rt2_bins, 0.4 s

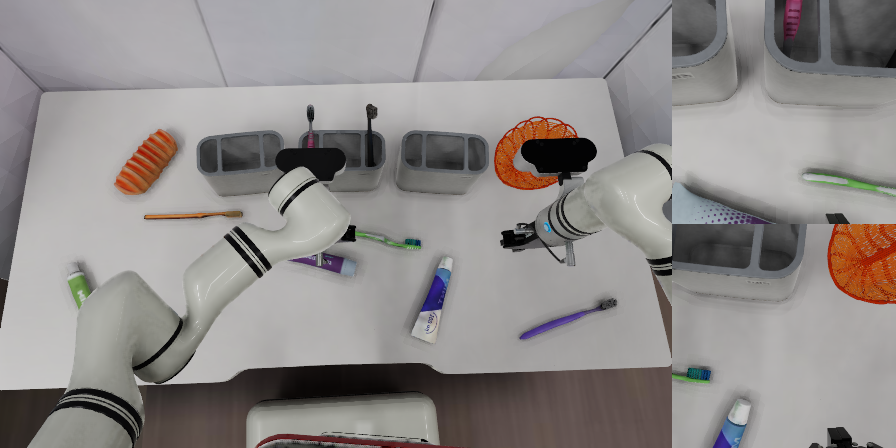R 349 -287 115, 6 1 -100, 3 -100 -1, 0. L 382 19 61, 15 -9 -98, -2 -100 9, 0. Camera 151 21 877, 30 -1 -95, -2 -100 1

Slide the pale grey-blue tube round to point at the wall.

0 124 124 126 127 135 125 255 129 120 124 127 127 129 255
